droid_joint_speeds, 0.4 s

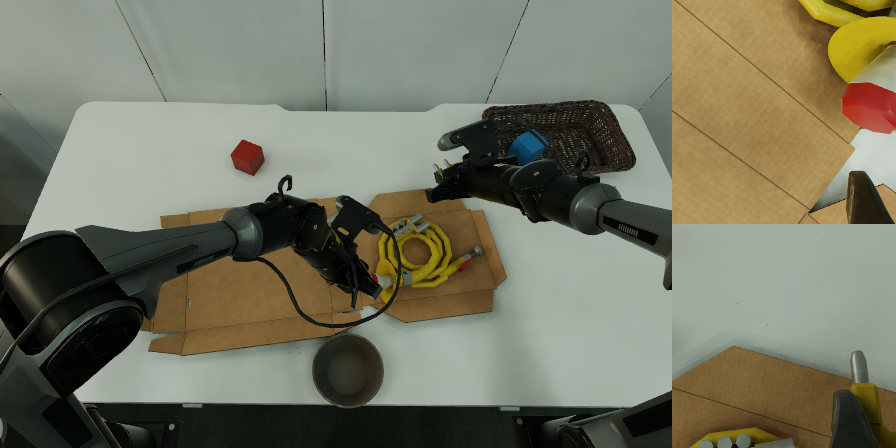R joints 13 99 -53 61 6 -71, 430 -194 155, 65 26 -71, 40 -92 3, 32. L joints -45 110 -67 -22 37 13, 252 -16 105, 2 -36 -93, -67 -70 25, 26. Camera -1 17 750, 49 -1 -87, -2 -100 0

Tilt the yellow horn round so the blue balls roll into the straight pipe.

[-0.16, -0.39, 0.16, -0.56, 0.38, 0.18, 0.82, -0.01, 0.23, -0.36, 0.20, -0.07, 0.04, 0.73]
